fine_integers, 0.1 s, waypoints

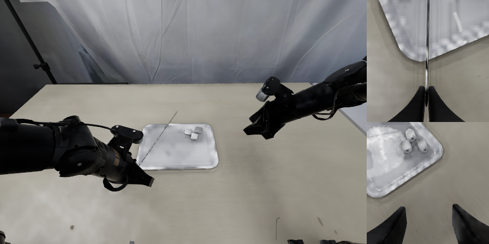R 317 -204 121, 32 51 -80, 84 -54 -1, 49. L 200 133 55, 30 -12 -95, -39 -92 -1, 1. Camera -15 -4 459, 71 0 -70, -1 -100 -1
31749,-20381,12144,-23859,-12915,-7958,4899,19965,13288,5546,29779,-6134,5001,140

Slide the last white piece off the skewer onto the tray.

31425,-20436,12363,-23774,-13015,-7913,4980,19777,13106,3940,29769,-5975,4939,0
